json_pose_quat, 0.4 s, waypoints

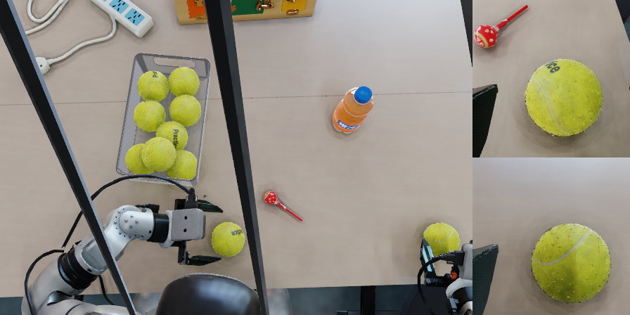R 212 -388 83, 82 6 -57, 7 -100 0, 82. L 174 31 81, 7 -85 -53, -99 -11 4, 82. Camera 98 -16 932, 25 3 -97, 13 -99 0
{"right": {"position": [0.212, -0.388, 0.083], "rotation": [0.016, -0.884, -0.031, -0.465], "gripper": 0.082}, "left": {"position": [0.174, 0.031, 0.081], "rotation": [0.336, 0.657, -0.577, 0.350], "gripper": 0.082}}

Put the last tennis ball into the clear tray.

{"right": {"position": [0.207, -0.395, 0.082], "rotation": [0.005, -0.889, -0.031, -0.456]}, "left": {"position": [0.172, 0.028, 0.080], "rotation": [0.339, 0.658, -0.574, 0.351]}}
